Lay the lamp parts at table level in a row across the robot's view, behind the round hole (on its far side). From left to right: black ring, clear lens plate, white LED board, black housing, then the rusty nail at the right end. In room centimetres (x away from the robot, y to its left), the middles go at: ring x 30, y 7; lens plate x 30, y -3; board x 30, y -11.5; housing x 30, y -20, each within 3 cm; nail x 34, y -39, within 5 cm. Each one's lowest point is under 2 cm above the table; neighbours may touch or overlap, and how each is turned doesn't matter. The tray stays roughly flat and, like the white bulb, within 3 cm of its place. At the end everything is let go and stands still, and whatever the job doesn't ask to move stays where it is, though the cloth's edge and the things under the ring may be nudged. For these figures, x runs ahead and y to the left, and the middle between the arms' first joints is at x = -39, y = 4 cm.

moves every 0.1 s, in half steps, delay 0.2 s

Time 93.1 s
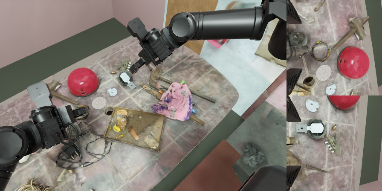C556 R495651396476587544576489564092e583568341 L427654331480586546590498543094e425595218

hold
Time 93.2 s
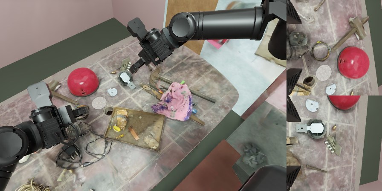C556 R495651396476587544576489564092e583568341 L427654331480586546590498543094e425595218

done
